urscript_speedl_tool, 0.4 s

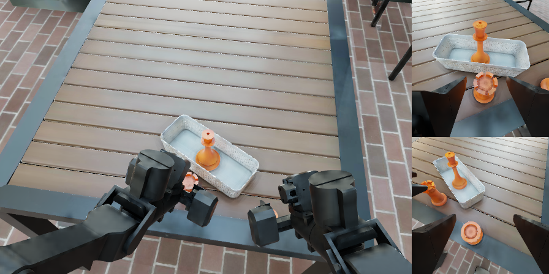R 152 582 244, -20 69 69, 96 0 28, 86. L -43 621 305, 38 64 67, 87 0 -50, 60. Camera 728, 0 83 55, 100 0 0

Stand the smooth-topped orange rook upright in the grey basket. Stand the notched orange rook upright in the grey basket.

speedl(in_tool([-0.078, -0.048, 0.016, 0.12, -0.03, -0.11]), a=5) # right
rq_move(0) # right
speedl(in_tool([0.000, 0.000, 0.000, 0.00, 0.00, 0.00]), a=5) # left
rq_move(77) # left
